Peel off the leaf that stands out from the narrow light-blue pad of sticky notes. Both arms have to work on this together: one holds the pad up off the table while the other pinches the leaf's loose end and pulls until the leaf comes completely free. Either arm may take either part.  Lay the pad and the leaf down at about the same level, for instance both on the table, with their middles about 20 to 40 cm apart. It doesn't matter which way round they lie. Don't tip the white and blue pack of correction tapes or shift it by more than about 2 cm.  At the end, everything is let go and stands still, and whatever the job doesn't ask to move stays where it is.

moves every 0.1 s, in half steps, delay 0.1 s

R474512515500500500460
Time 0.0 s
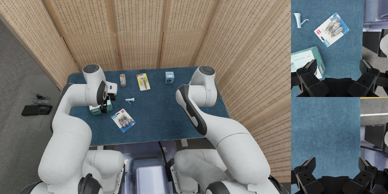C559 R569708361499600501501501400085e572624241 L446708358501600498502498400085e447623241

R448524530500498500460
R406544553500498500460
R372562570498498501464
R353574581496496500474
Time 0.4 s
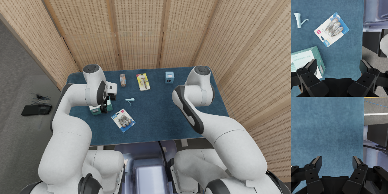C559 R562710364500600503502503400056e572622245 L446708358501600498502498400085e447623241

R347580589494496501483
R347582591492496502493
R348582595493498504500
R348580595493498504500
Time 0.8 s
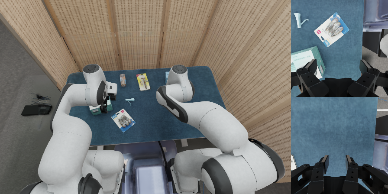C559 R541720375501600503506503400034e569617263 L446708358501600498502498400085e447623241

R348580595493498504500
R348580595495496503500
R349582597496496500500
R349584597496496500500
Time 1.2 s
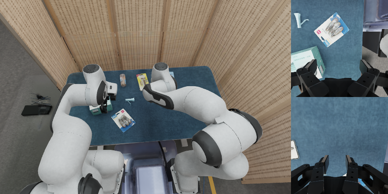C559 R520730386500600502509502400034e564616286 L446708358501600498502498400085e447623241

R347584598496496500500
R350590598496496500500
R350594598496496502500
R355606594
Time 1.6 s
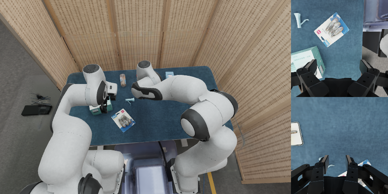C559 R500740398501600501513501401034e558623308 L446708358501600498502498400085e447623241

R360616591496498502500
R390626575
R419630562497498499500
R453610545
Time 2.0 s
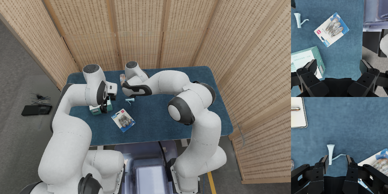C559 R481754407500600499516499401034e550635326 L446708358501600498502498400085e447623241

R476584532
R487550524
R491524518
R492508515
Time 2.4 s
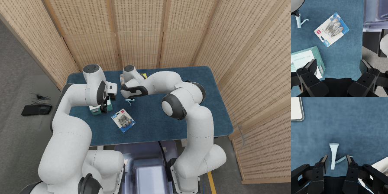C559 R478766410500600497517497401034e546644334 L446708358501600498502498400085e447623241

R492504511
R495506507
R496510504
R497510504
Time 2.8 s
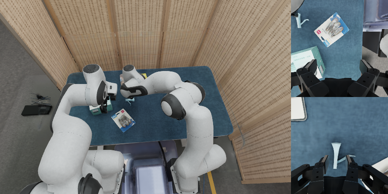C559 R477766411500600499516498401034e545644334 L446708358501600498502498400085e447623241

R499508503
R499506503
hold
hold
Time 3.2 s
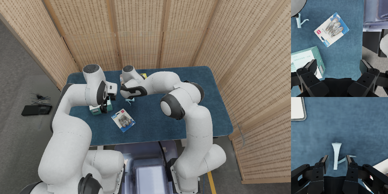C559 R477767412501600499516499401034e545645335 L446708358501600498502498400085e447623241

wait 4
R504514500
R506528504
R506544504
R505554502
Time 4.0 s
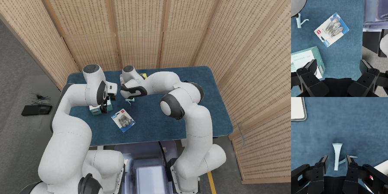C559 R477769412501600499516499401034e544646335 L446708358501600498502498400085e447623241

R503554501
R500550500
R498540501
R497534504
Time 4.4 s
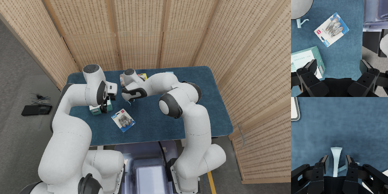C559 R478776412501600499516499401034e543649338 L446708358501600498502498400085e447623241

R497526504
R498522505
R498514505
R500510504
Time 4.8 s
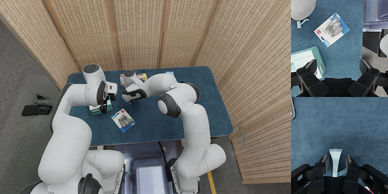C559 R478780412501600499516498401034e543651339 L446708358501600498502498400085e447623241

R500506504
R499502503
hold
hold
R499502503502502499465
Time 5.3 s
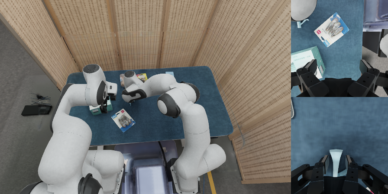C559 R478781412501600499516499401034e542652339 L446708358501600498502498400085e447623241

R499502503500502500465
R500502500500500500469
R500502500500500500479
R500502500500500500479
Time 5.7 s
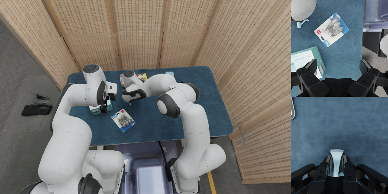C559 R478781413501600499515499401021e542652339 L446708358501600498502498400085e447623241

R500502500500500500479
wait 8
R500474500 L520514522504498494460
R500446500500502500490 L540528545508494489460
R508406498495528507490 L572550578515488477460
R519370493489554514490 L596572600519482466469
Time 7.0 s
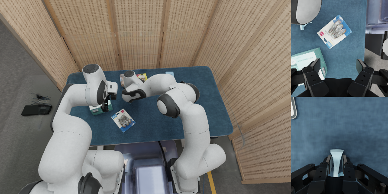C559 R477780414500600500514500401020e543651339 L449708362504600502503502400067e447622243

R547364486482574518490 L610588611523476455478
R573374480478584518490 L612596614524472448488
R597408470473588518490 L610596615522470445500
R608438462469588518490 L603596614523472442500
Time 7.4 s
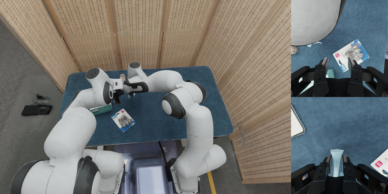C559 R481764417490599496478494403020e548644335 L465717378527595518517514402040e444618256

R614460459465588515490 L600600613520476446500
R613468458462588514490 L588598606519480453500
R578472459472562511490 L567582590513484467500e542502658
R573470462473552509490 L562578590512486474500e561510651
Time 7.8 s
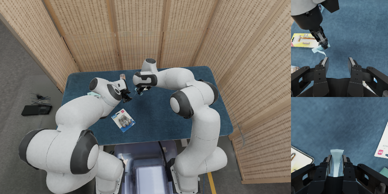C559 R497760417478597489439478424020e556638332 L480729391551580531533515407040e442616276

R570466461475550508490 L561580588512488479500
R561466461477540507490 L548570574509492487500
R554468465483530506490 L539562557505496493500
R532470466488516504490 L524542539
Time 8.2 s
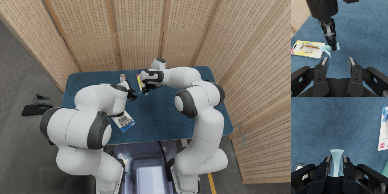C559 R508759417472595485424469443020e560636331 L489738400558571539541516410040e449617292

R514474464491508504490 L513524527
R500476464493504504490 L509514518
R497476466495502503490 L506508513
R497476468495500503490 L506508508
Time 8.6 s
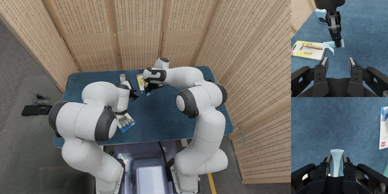C559 R511758416471595485421468448020e562635330 L491741403558571540542516411040e452618298

R497476468496500504490 L505508506
R497478472 L503510505
R499484480 L503508505
R501490488 L502506504
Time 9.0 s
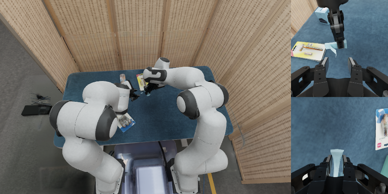C559 R510756413470594483421466449020e562633328 L491741404559570540542516411040e453618298

R503498496
R503504501
R502506504
R501506506
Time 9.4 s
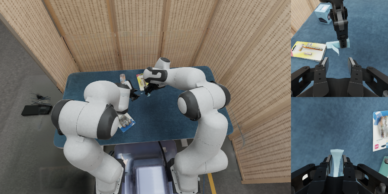C559 R511755412470594483421465449020e562632327 L491742405559571540542516410040e453619299

R498504505
R496504506
R496504504
R496504504
